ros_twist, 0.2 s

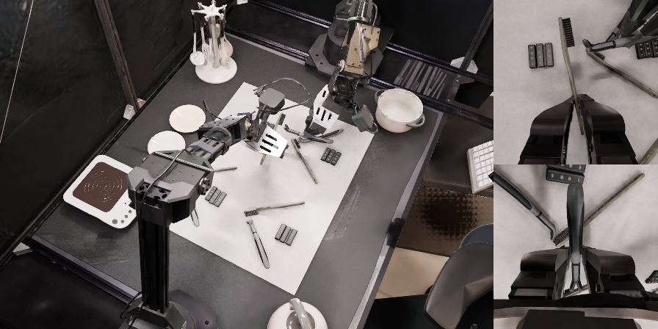R -35 -111 72, 23 21 -95, -18 97 18, 9. L 40 -39 58, -9 -48 -87, -99 11 5, 2. Camera -244 589 989, 27 -49 -83, -88 -48 0

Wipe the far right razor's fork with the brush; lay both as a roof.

right_twist: {linear: {x: 0.000, y: 0.000, z: 0.000}, angular: {x: 0.00, y: 0.00, z: 0.00}}
right_gripper: {position: 0.000}
left_twist: {linear: {x: -0.045, y: 0.011, z: 0.016}, angular: {x: 0.00, y: 0.00, z: -0.08}}
left_gripper: {position: 0.000}
